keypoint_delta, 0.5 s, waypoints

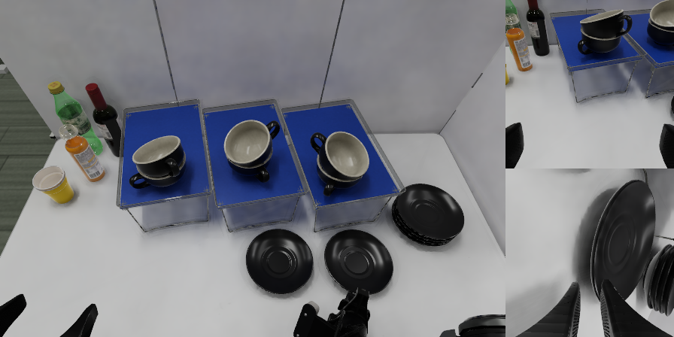R 195 682 184, 31 63 71, 26 -77 58, 15. L -272 461 115, 13 44 89, 99 -4 -13, 101. Camera 732, 0 79 61, 100 0 0

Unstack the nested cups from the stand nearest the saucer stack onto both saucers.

R500496501501496503499503497 L500500500
